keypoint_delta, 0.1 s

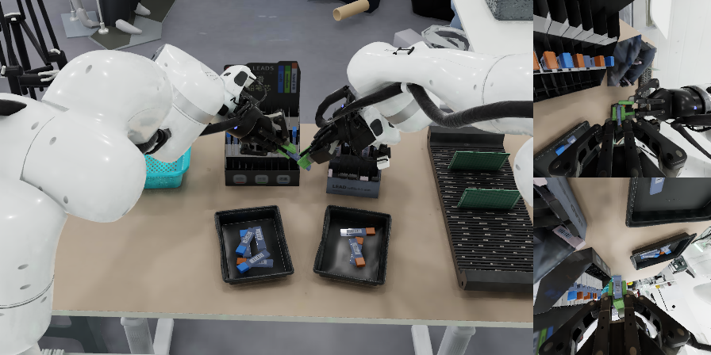R 82 841 976, -67 75 1, -16 -14 -98, 15. L 45 822 984, 74 67 7, 67 -74 -1, 6. Camera 968, 0 68 74, 100 0 0

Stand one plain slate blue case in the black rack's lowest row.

R500500500502502515498498485 L500500500496505500504496500
